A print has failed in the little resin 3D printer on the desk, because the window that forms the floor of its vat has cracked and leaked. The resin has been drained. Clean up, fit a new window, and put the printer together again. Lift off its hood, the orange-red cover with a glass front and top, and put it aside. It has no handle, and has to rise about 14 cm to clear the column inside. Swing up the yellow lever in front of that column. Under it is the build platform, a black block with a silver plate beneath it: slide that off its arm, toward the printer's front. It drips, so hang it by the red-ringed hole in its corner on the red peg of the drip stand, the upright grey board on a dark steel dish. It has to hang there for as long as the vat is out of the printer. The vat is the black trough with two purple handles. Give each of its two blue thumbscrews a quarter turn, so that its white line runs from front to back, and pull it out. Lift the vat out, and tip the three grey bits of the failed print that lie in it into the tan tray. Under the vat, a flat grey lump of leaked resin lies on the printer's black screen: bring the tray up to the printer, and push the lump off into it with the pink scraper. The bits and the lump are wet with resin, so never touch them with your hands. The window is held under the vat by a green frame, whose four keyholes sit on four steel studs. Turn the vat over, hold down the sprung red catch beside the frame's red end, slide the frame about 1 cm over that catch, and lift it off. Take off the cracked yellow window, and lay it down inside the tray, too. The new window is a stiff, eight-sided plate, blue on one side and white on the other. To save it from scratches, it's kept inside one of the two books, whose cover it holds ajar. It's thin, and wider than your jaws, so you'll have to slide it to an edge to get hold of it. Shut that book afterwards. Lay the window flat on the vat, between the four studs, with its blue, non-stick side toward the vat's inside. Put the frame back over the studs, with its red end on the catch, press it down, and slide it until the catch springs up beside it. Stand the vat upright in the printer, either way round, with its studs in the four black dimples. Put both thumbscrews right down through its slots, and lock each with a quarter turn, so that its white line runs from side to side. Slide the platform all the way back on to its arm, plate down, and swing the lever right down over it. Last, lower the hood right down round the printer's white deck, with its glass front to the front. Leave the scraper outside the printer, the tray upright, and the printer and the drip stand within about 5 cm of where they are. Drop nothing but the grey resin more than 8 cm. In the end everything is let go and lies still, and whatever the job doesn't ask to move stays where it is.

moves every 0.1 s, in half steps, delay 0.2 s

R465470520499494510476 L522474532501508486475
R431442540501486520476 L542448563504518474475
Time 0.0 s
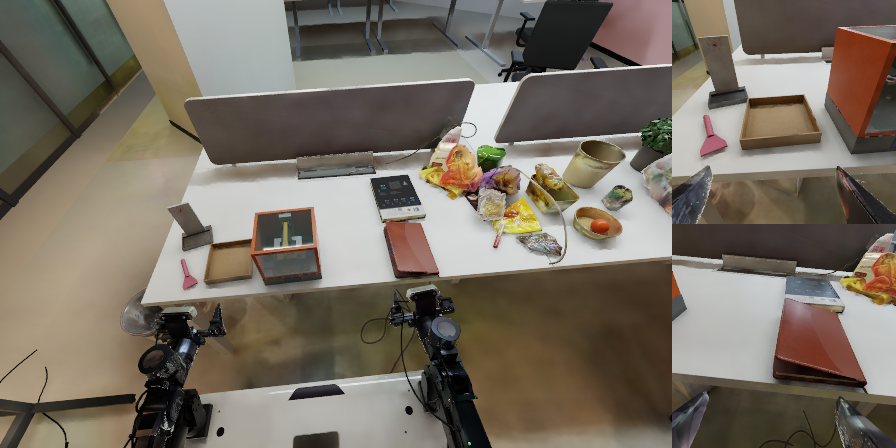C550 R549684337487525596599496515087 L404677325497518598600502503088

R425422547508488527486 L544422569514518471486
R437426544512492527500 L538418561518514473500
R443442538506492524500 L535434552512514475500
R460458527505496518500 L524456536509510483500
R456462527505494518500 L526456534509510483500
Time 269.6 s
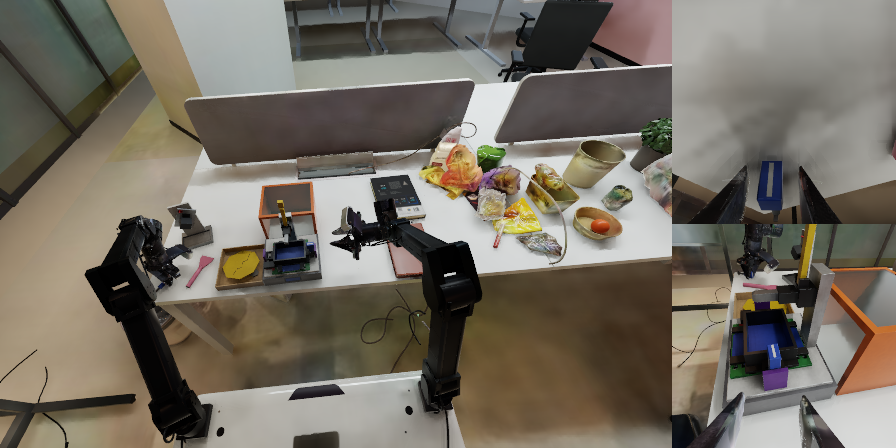C550 R492674377406534510510500599036 L349709359487597480585500448022

L498498500500500500487
L498498500500500500487
L500498500500500500487
L508470501502500498490
L514440501504498498490
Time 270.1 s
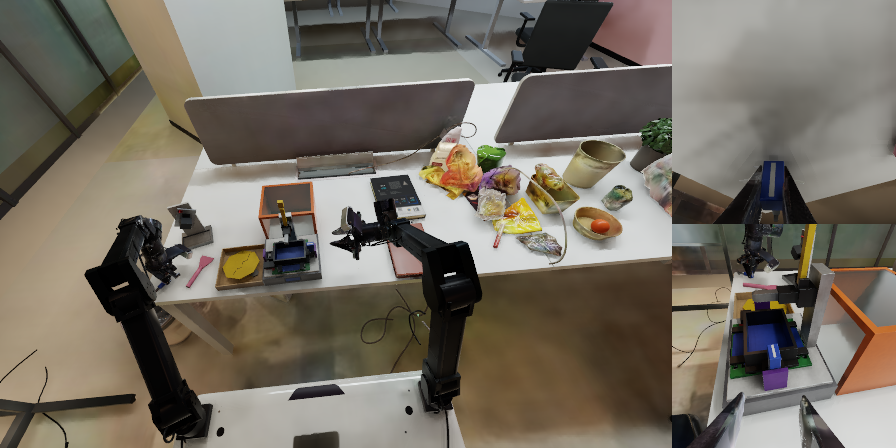C550 R492674377406534510510500599036 L349709360487597481585501448014

L540434505514496497490
L564446508524492494490
L571462517527492492490
L569468523529490492490
L569468521530490494490
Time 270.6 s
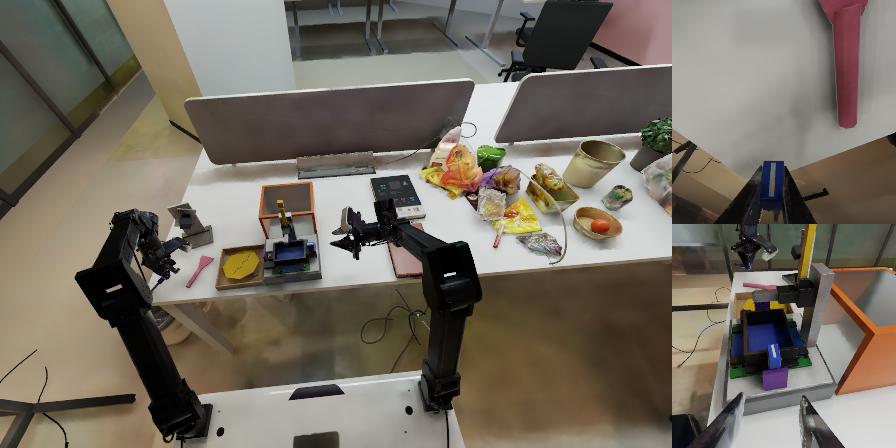C550 R492674377406534510510500599036 L358697360490599490587504451014

L569466521530490494490
L569466523531488492490
L571466523531488490490
L571466521531488492490
L569464523531490492490
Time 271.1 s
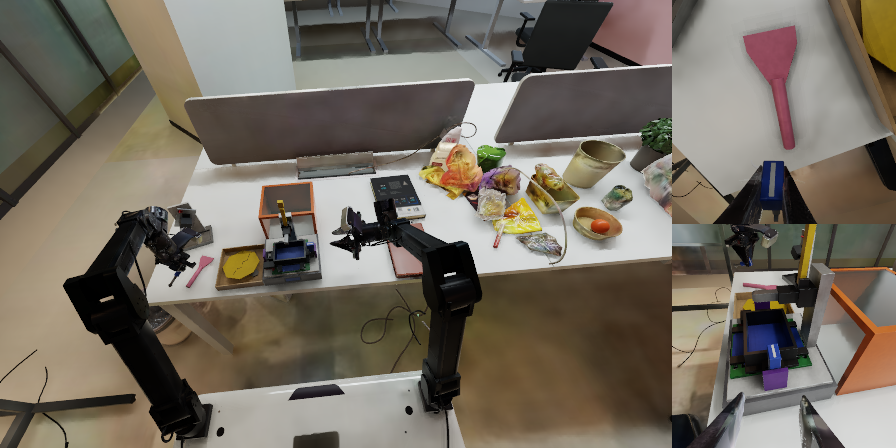C550 R492674377406534510510500599036 L373689362495599511591509459014

L571464523533490492490
L569466523531490492490
L569464523531488490490
L571462523533488490490
L569462523531488490490
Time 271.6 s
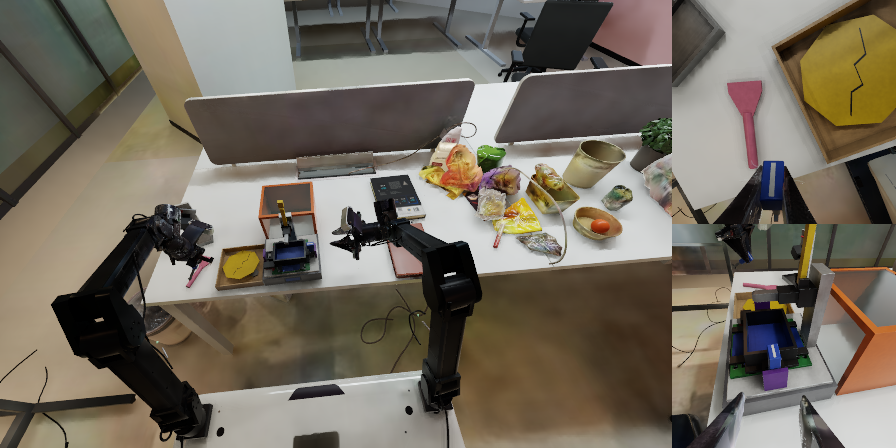C550 R492674377406534510510500599036 L389681365497595531594513468014

L569462525531490492490
L567462522531488492490
L567460520533488492490
L567460522533488492490
L567460524535486492490
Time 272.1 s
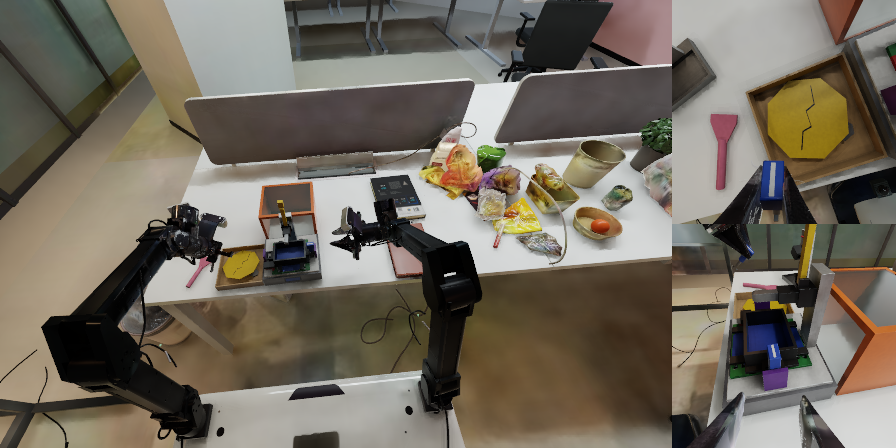C550 R492674377406534510510500599036 L406673368500586551597514478014

L561462522533488492490
L561464524537486490490
L566464526541484489490
L562472526545482487490
L554476526547482487490
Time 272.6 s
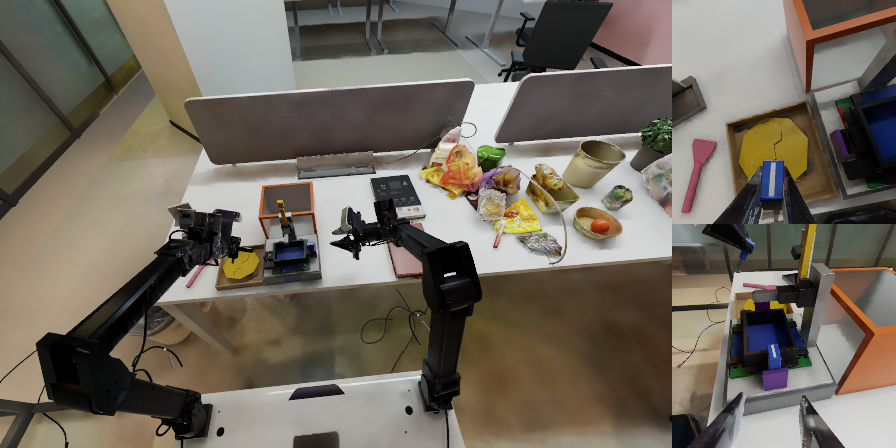C550 R492674377406534510510500599036 L422667370498572570599513489014

L542484525549482487490
L536486524551482487490
L534488524549484487490
L531486522545484487490
L523488518535488490490
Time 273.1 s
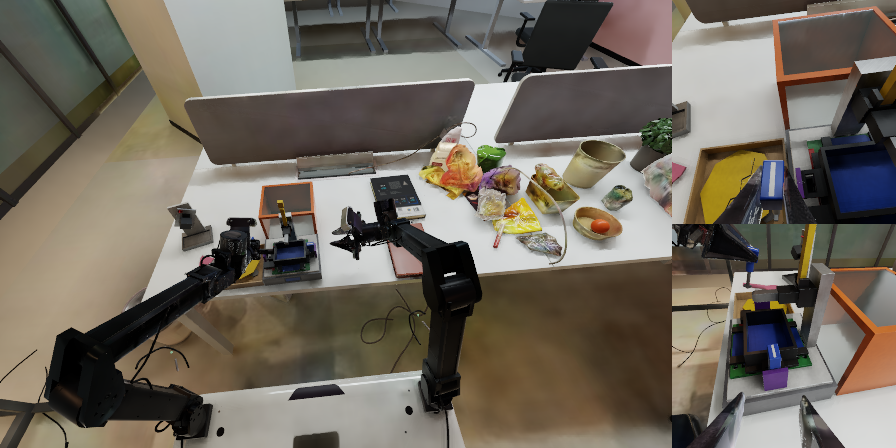C550 R492674377406534510510500599036 L433667374493546589600507504014

L517490513522492493490
L513494509514496495490
L512500507508498495490
L512504505506498496490
L514504505508498497490
